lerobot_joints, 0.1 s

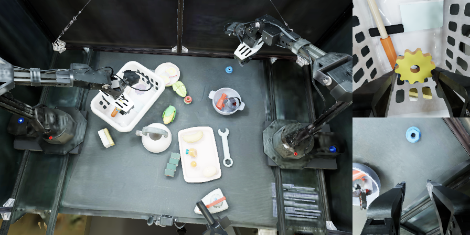R joints -60 6 14 1 69 -16, 316 -278 130, 1 0 -100, 73 -68 1, 31. L joints 20 -9 40 1 57 -36, 89 219 89, 1 -2 -100, -58 -81 1, 49. Camera -249 -24 942, 34 2 -94, 6 -100 0
{"right_j1.pos": -60.1, "right_j2.pos": 6.2, "right_j3.pos": 13.5, "right_j4.pos": 0.6, "right_j5.pos": 69.5, "right_j6.pos": -16.0, "right_grip.pos": 51, "left_j1.pos": 19.8, "left_j2.pos": -8.9, "left_j3.pos": 39.7, "left_j4.pos": 1.0, "left_j5.pos": 57.4, "left_j6.pos": -36.1, "left_grip.pos": 81}

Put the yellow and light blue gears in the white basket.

{"right_j1.pos": -60.1, "right_j2.pos": 6.2, "right_j3.pos": 13.5, "right_j4.pos": 0.6, "right_j5.pos": 69.5, "right_j6.pos": -16.0, "right_grip.pos": 53, "left_j1.pos": 19.8, "left_j2.pos": -6.0, "left_j3.pos": 41.4, "left_j4.pos": 1.2, "left_j5.pos": 54.6, "left_j6.pos": -36.2, "left_grip.pos": 13}
